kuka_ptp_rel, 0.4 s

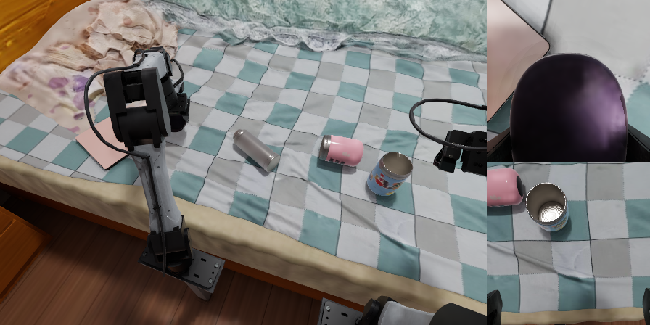R joints -13 76 97 -83 -7 -12, 272 -274 304, 47 1 -88, 0 -100 -1, 98. L joints 29 124 102 -60 2 8, 397 444 63, 14 4 -99, 36 -93 2, 65. Camera -113 8 699, 54 21 -82, 35 -94 -1

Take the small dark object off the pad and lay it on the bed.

L: PTP_REL {A1 -9.96, A2 -0.36, A3 -5.98, A4 5.89, A5 -0.82, A6 -4.81}
L: GRIP(24.2)
